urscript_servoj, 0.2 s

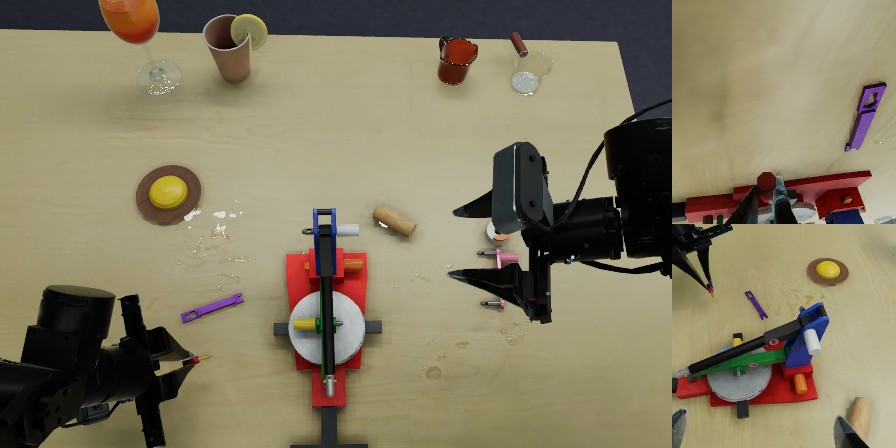R joints 3 102 95 -63 -58 -65, 377 -142 228, 12 86 -49, 98 -18 -8, 69. L joints -12 83 49 -33 22 -119, 293 171 57, 27 -43 -86, 95 26 17, 8. Camera 158 -11 746, 42 0 -91, -1 -100 0
servoj([0.0508, 1.7859, 1.6516, -1.1077, -1.0194, -1.1345]) # right
rq_move(55) # right
servoj([-0.2076, 1.4480, 0.8475, -0.5681, 0.3778, -2.0779]) # left
rq_move(232) # left

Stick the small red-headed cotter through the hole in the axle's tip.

rq_move(52) # right
servoj([-0.2330, 1.4510, 0.8807, -0.5271, 0.4010, -1.9131]) # left
rq_move(255) # left
